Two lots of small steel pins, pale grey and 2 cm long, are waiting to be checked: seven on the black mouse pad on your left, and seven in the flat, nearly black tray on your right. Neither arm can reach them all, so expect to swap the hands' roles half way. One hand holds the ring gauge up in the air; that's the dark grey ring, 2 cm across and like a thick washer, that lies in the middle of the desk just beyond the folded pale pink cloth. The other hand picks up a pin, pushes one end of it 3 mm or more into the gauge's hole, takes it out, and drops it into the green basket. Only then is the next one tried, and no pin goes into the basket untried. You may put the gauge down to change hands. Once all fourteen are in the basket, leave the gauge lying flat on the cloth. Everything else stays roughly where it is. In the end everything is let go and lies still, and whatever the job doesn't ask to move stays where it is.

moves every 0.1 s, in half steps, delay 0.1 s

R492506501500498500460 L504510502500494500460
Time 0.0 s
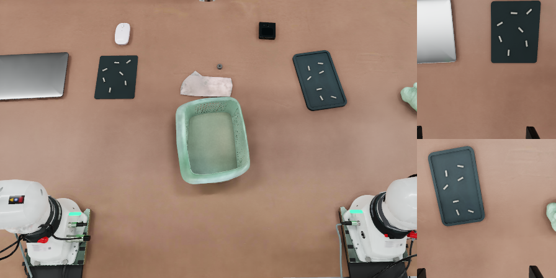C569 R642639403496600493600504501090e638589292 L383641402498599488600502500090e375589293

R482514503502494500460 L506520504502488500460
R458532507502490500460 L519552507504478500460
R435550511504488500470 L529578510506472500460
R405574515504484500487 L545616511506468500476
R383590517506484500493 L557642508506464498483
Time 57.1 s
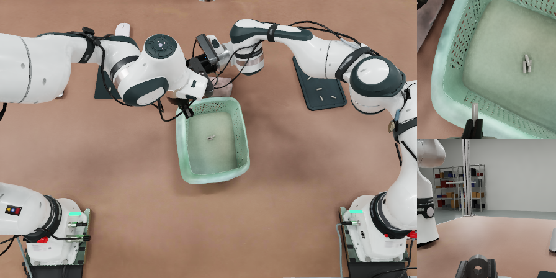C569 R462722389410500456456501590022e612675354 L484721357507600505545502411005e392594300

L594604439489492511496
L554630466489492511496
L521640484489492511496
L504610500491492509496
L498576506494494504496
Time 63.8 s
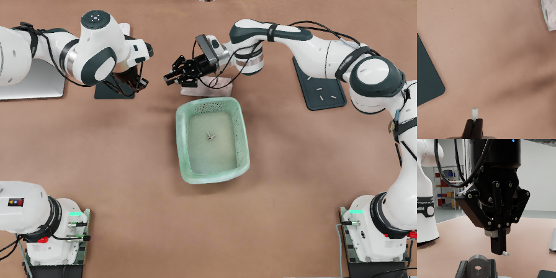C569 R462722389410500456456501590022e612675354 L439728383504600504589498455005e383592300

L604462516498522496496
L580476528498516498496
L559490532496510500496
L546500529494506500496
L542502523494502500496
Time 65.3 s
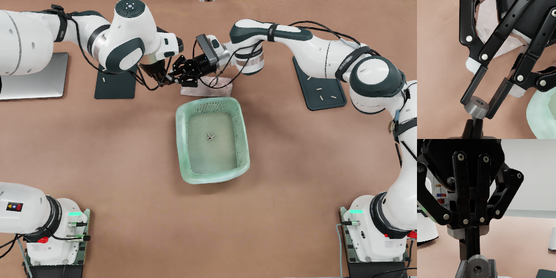C569 R462722390410500457457501590022e612675354 L459723386505600503583497444005e387595307

R498498494 L519494509
R497498492 L519494507
R497498490 L518494505
R497498490 L518494505
R497498490 L515496507504514496496
R497498490 L513498507504526496496
R497498490 L515496513504546496496
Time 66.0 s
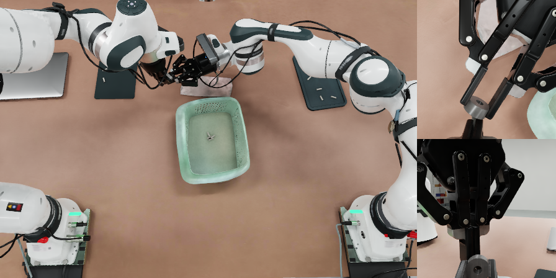C569 R462722390410500457457501590022e612675354 L459723387504600502582498443005e387596308

R497498490 L517496517506560496496
R497498490 L517496517506566496496
R497498490 L517496517506566496496
R497498490 L517496515504556496496
R497498490 L515496513504548496496
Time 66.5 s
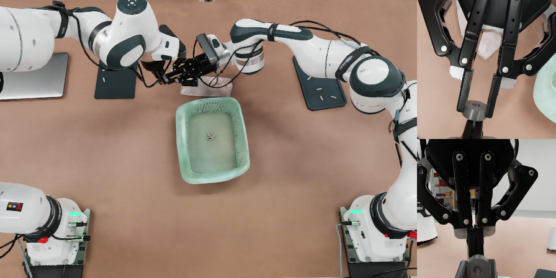C569 R462722390410500457457501590022e612675354 L459722388504600503558500419005e387596309

R497498492 L513498509502532496496
R497498492 L513496507502520494496
R497498492 L513496507502510494496
R497498492 L512496505502508494496
R497498492 L512496505502506494496
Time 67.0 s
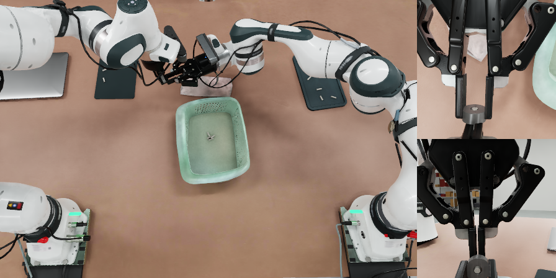C569 R462722390410500457457501590022e612675354 L460723389504600503546501411005e387596310

R497498492 L512496505502506494496
R497498492 L512496505502504494496
R497498492 L512496505502504496496
R497498492 L512496505
R497498492 L500498500502504494496
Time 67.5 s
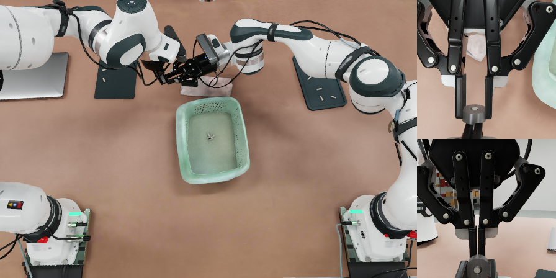C569 R462722390410500457457501590022e612675354 L460722389505600503544501410005e386597310

R497498492 L487500493503506490496
R497498492 L481500491503506490496
R497498492 L477500488503504492496
R497498492 L469498482502500494496
R499496492 L462496479
R502494496 L454496475
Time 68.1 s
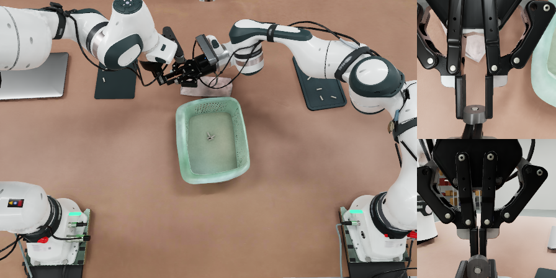C569 R462723390410501457457501590022e612675354 L459723388507600502542499409005e385596310

R502494498 L446496474
R504494502 L436498471
R506494504 L425498467
R508494505 L420502452
R509496507 L419502436
